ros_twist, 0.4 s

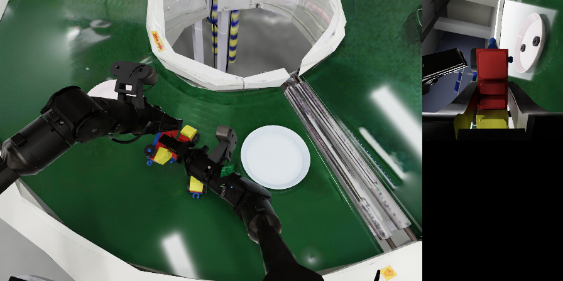R 411 66 143, 38 92 -10, 15 -16 -98, 31. L 441 85 185, 52 -14 -85, 0 99 -16, 13. Camera 168 -115 748, 41 13 -90, 27 -96 -1

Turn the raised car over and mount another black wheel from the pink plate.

right_twist: {linear: {x: 0.000, y: 0.000, z: 0.000}, angular: {x: 0.00, y: 0.00, z: 0.00}}
right_gripper: {position: 0.000}
left_twist: {linear: {x: 0.056, y: 0.122, z: 0.004}, angular: {x: 0.10, y: 0.12, z: 0.32}}
left_gripper: {position: 0.038}
